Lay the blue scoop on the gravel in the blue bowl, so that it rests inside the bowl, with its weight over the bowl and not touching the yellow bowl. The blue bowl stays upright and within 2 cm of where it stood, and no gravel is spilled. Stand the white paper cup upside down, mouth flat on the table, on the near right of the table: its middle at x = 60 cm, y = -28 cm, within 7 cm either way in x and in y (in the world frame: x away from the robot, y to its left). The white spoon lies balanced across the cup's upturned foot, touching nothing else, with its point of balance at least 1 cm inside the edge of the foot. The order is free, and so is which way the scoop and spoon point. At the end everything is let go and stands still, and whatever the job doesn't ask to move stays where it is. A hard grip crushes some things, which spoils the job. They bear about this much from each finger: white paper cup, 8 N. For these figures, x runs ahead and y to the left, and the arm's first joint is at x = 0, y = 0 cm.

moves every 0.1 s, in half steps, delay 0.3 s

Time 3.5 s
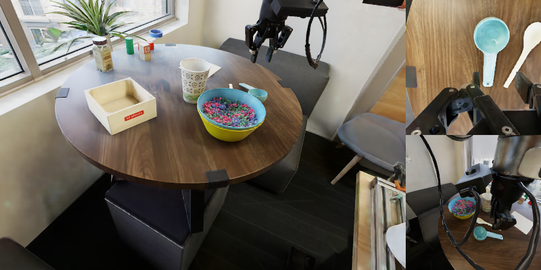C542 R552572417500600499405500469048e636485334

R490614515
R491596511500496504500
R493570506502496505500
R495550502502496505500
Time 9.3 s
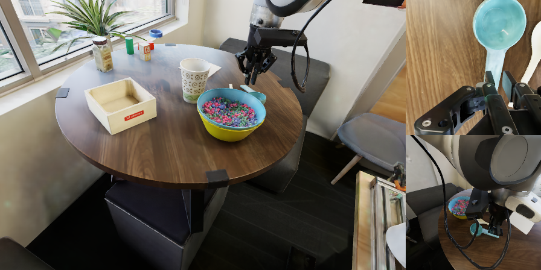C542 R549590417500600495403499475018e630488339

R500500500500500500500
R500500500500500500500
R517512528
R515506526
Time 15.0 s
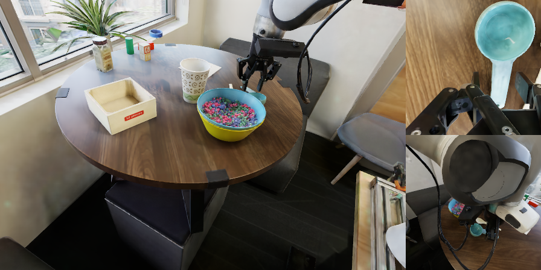C542 R551595416498600497401498484049e632487337

R500502504
hold
hold
hold
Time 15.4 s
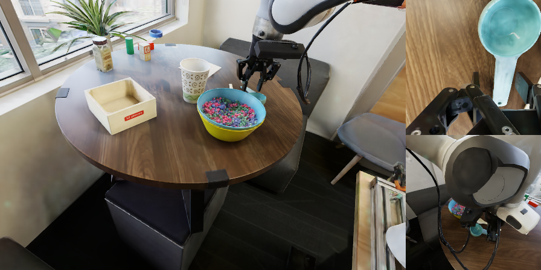C542 R551597417499600499402499482049e631488338

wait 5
R498478499500498500500
R498458499500496500500
R499470497500494500500
R503488493499492497500
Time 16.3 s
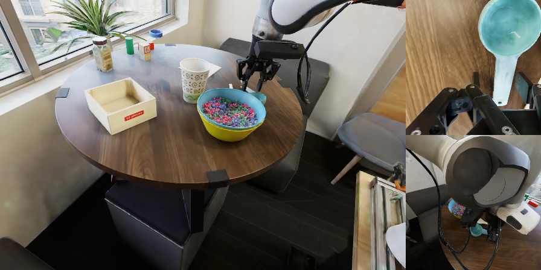C542 R551597418499600499402499482049e631488338

R508508490497492497500
R511524489495494496500
R511522489495494496500
R510520491497494497500
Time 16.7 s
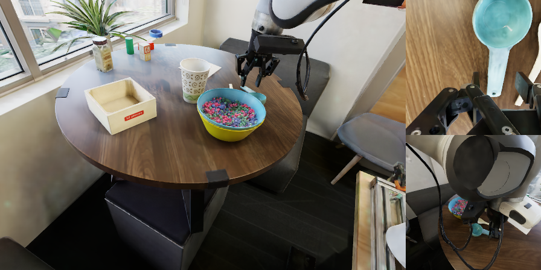C542 R549593419498600501402498482049e631487338

R507514492496494498500
R507508494
R507506494
R507506494
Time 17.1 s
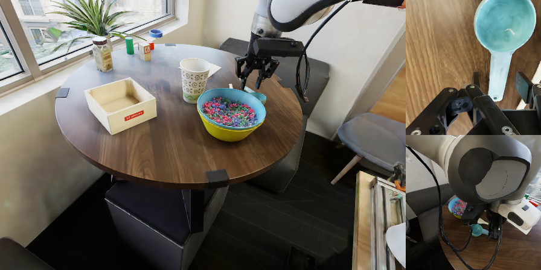C542 R550595418499600500402499481049e631488338

R507506494
R504504495
R502502496
hold
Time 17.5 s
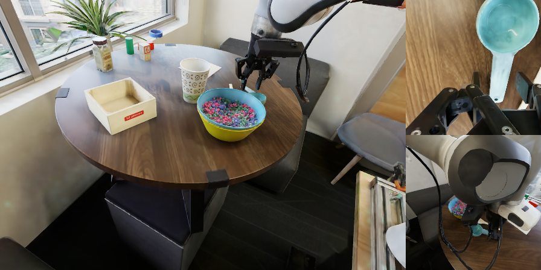C542 R550596418499600500402499479049e631488338

hold
hold
hold
hold
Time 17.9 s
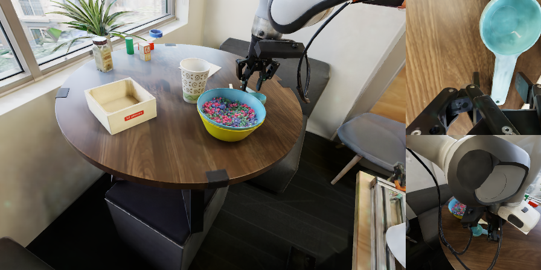C542 R551596418499600500402499478049e631488338

hold
hold
hold
hold
R502498501500500500460
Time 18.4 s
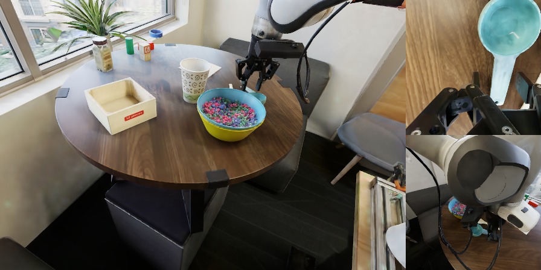C542 R551596417499600499402499479049e631488338

R500498500500500500460
R500498500500500500460
R500498500500500500464
R500498500500500500472
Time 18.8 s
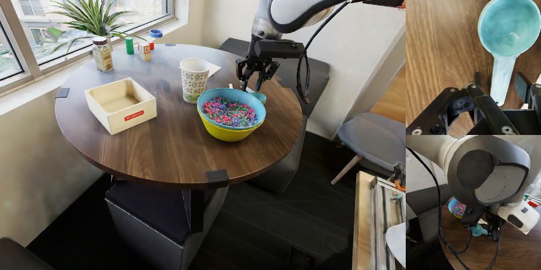C542 R551596417499600499402499479041e631488338

R500498500500500500478
R500498500500500500479
R500498500500500500479
hold
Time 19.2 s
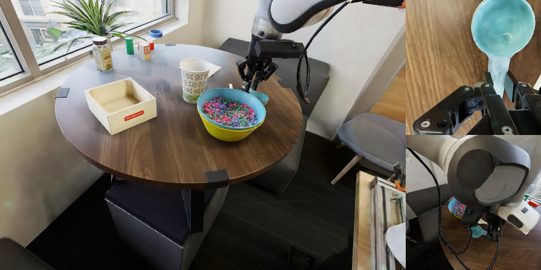C542 R551596417499600499402499479022e631488338

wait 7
R502464494498506499490
R505426489496514498490
R501386466494530498490
R496360446493546497490
R477368413494558498490
R460386391495566496490
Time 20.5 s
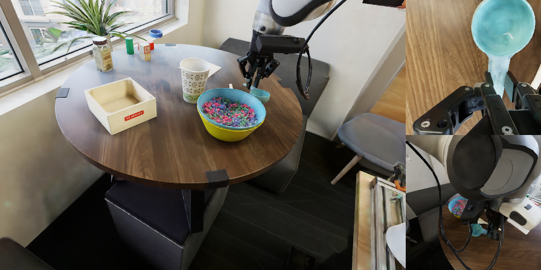C542 R551591417500600497402499481022e632487337

R440430372500570496490
R427466362503570497490
R424502370508566497490
R431524377510560497490
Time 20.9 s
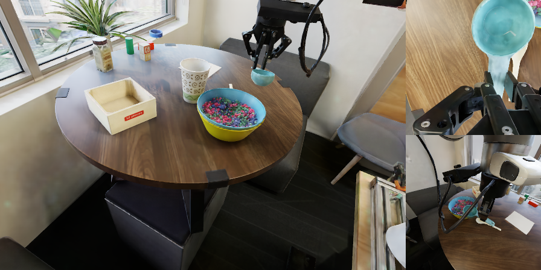C542 R548571405499600493400500507022e637484331

R445538402512552496490
R454542423514544497490
R474532459513532499490
R486522486513520501490
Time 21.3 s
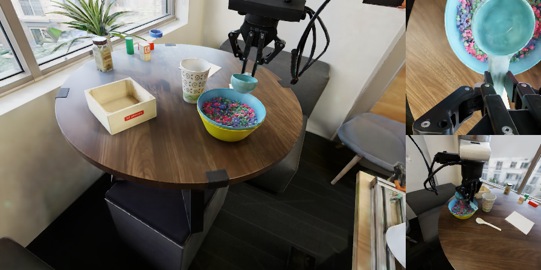C542 R536568384499600494407501536022e638482326

R496514505510512502490
R499512513510508502490
R499510513510506502490
R499510513510506502490
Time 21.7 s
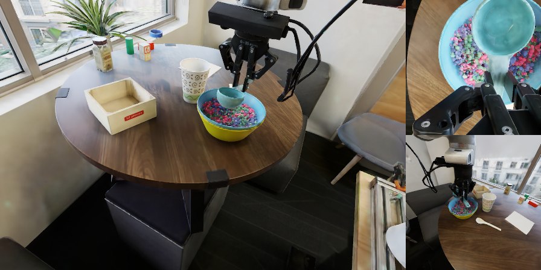C542 R532571375500600496413502549022e637482324

R501508509508504501490
R503504503
hold
hold
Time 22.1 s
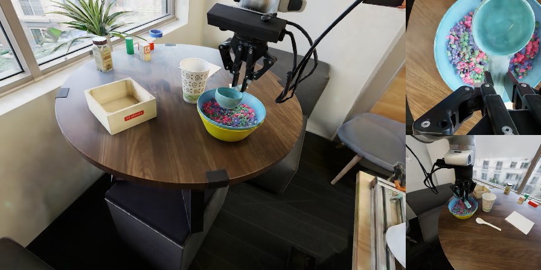C542 R531572376499600498414500551021e637482324

hold
hold
hold
hold
